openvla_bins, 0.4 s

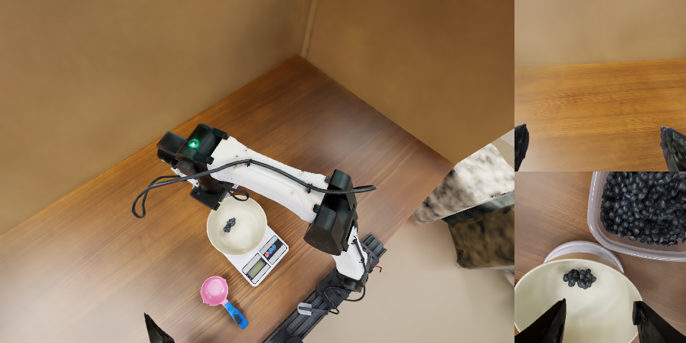R -104 65 629, -3 42 91, 49 -79 38, 45. L -275 344 500, -58 -68 45, 82 -50 29, 96. Camera 766, 0 -43 -90

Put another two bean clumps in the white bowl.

116 106 154 128 134 147 121 128 128 128 128 128 128 255
